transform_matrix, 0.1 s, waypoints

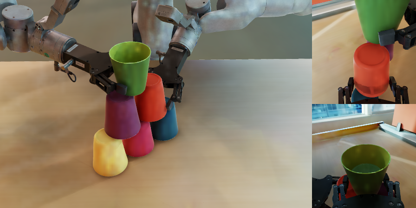R 469 -67 195, 43 89 -17, 90 -44 0, 70. L 423 -15 105, 78 -45 -44, -50 -87 0, 70. Camera 985 -29 556, -77 2 -64, 3 100 0
right matrix: 0.075 0.900 0.429 0.469 0.157 -0.436 0.886 -0.067 0.985 0.001 -0.174 0.195; gripper: 0.070
left matrix: 0.379 -0.500 0.779 0.423 -0.217 -0.866 -0.450 -0.015 0.900 0.001 -0.436 0.105; gripper: 0.070

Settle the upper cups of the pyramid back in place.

right matrix: 0.075 0.900 0.430 0.470 0.161 -0.437 0.885 -0.066 0.984 0.003 -0.178 0.194; gripper: 0.069
left matrix: 0.378 -0.500 0.779 0.424 -0.216 -0.866 -0.451 -0.016 0.900 0.002 -0.436 0.105
